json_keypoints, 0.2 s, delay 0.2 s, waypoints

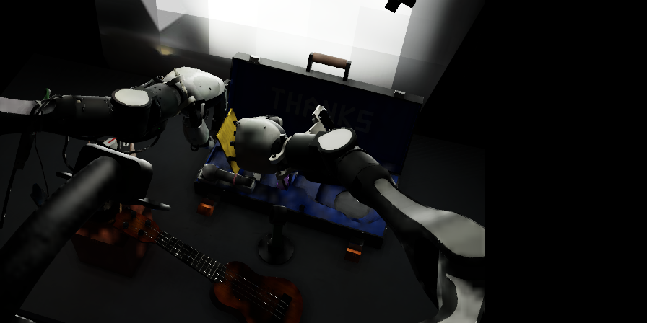R 559 -41 89, 22 -4 -98, 8 100 -3, 18, tips -48 -93 65, -48 -49 69, -30 -74 2, -42 -74 -12, -52 -71 -29. L 529 76 124, 1 -38 -92, 100 -3 3, 16, tips 12 -90 76, 12 -47 77, 18 -73 14, 36 -72 6, 55 -70 -2. Camera -148 -204 938, 60 20 -77, 31 -95 0
{"right": {"points": [532.7, -36.1, 206.1, 557.2, -60.3, 89.6, 560.1, -22.2, 88.6], "thumb": [-48.3, -93.5, 64.6], "index": [-48.0, -48.6, 69.0], "middle": [-29.8, -74.3, 2.1], "ring": [-41.6, -73.7, -11.6], "little": [-52.1, -71.3, -29.4]}, "left": {"points": [526.9, 121.8, 235.2, 546.4, 75.2, 124.9, 510.7, 76.2, 124.0], "thumb": [11.7, -90.2, 75.7], "index": [11.8, -46.9, 77.1], "middle": [18.4, -72.9, 14.4], "ring": [36.3, -72.3, 5.5], "little": [55.3, -70.5, -1.7]}}

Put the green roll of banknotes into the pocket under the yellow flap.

{"right": {"points": [532.6, -27.9, 182.9, 557.4, -43.0, 66.0, 559.2, -23.1, 65.5]}, "left": {"points": [527.7, 120.9, 235.6, 539.0, 74.6, 125.1, 519.0, 75.1, 124.6], "thumb": [11.8, -90.5, 75.8]}}
